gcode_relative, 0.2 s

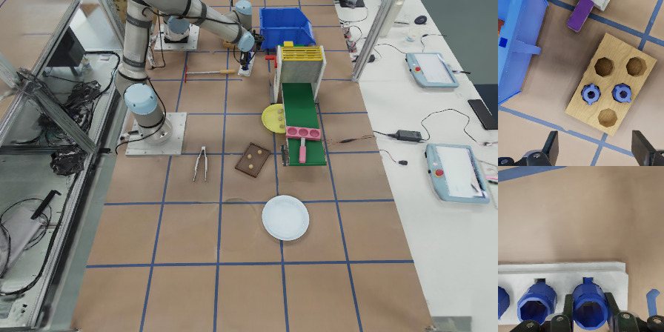R 413 66 40, 0 -1 -100, -20 -98 1, 32. L 379 388 193, 0 0 -100, -94 -34 0, 71. Camera 427 -1124 998, 0 50 -87, 100 -1 -1

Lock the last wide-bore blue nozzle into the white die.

T1 G91 G1 X0.0 Y0.0 Z-1.7 A0.0 B0.0 C0.0 S0.0
T2 G91 G1 X0.0 Y0.0 Z0.0 A0.0 B0.0 C0.0 S72.0
